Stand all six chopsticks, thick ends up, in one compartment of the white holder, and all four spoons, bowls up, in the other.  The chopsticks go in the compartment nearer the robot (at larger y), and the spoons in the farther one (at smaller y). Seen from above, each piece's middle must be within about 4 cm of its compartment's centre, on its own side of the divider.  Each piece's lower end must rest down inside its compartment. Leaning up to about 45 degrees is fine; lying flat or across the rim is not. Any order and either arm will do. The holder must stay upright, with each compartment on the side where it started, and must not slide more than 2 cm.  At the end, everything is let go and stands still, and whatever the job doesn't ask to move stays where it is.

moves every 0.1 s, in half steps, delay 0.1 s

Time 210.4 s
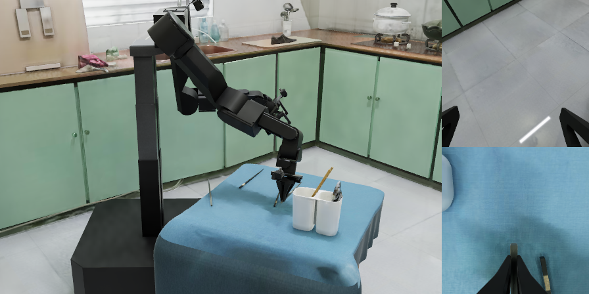C520 R559707670486595472410499544005e510640718 L582678826582556510502515401099e465654830

R574438483480468506495
R572440485478468506495
R566442487476470506495
R566444497478470504495
R566442501478468502495
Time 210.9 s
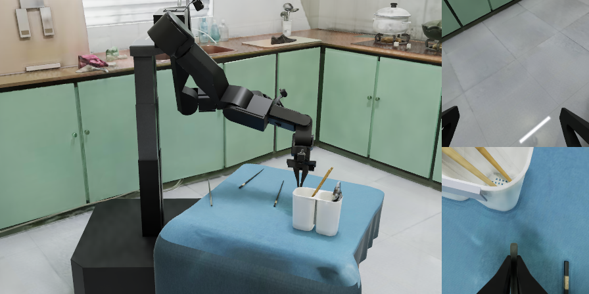C520 R574693667491585448401500517005e516636715 L582678826582556510502515401099e465654830

R564442505476468502495
R560444509474470500495
R558448517476470500495
R554448525478468500495
R546454525478468498495
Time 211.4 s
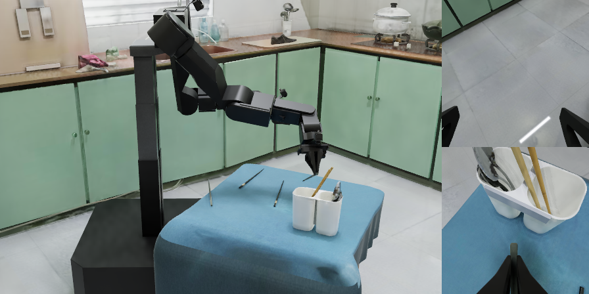C520 R588678667507570429400501491005e517635714 L582678826582556510502515401099e465654830

R538456521476470496495
R524458518476472494495
R524452516476470492495
R520448514478472490495e464528473
R516448514478472488495e465526463
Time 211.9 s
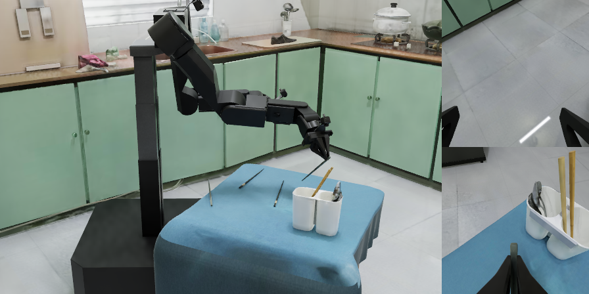C520 R597667673531554422407500463005e512639714 L582678826582556510502515401099e465654830

R512442500474470486495
R502442488474474486495
R496444490476474484495
R492442490478474482495
R482440478480474480495e445524423
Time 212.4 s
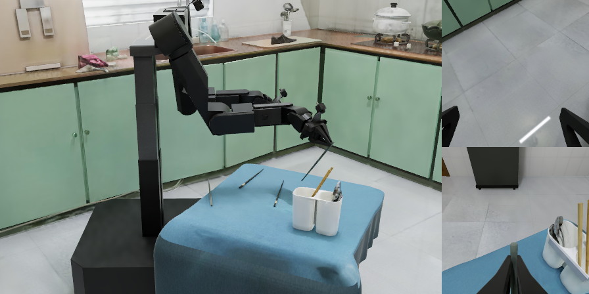C520 R599655677557534425421500439005e500646706 L582678826582556510502515401099e465654830

R479440470480474480495e444518411
R473432453476472480495
R465434449482474478495
R459432437484474478495
R453430421484476480495
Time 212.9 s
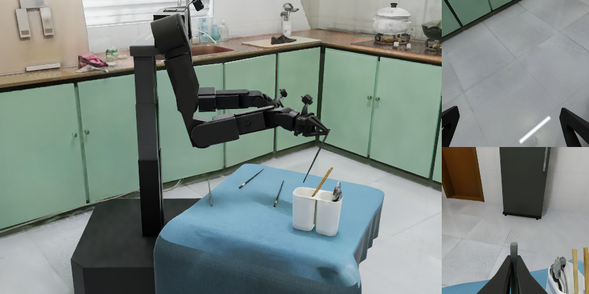C520 R594642670579511440440501420005e485651688 L582678826582556510502515401099e465654830

R458434413486484482495
R464444411492492486495
R471452423494492488495
R481468450496496492495
R479472442496498496495
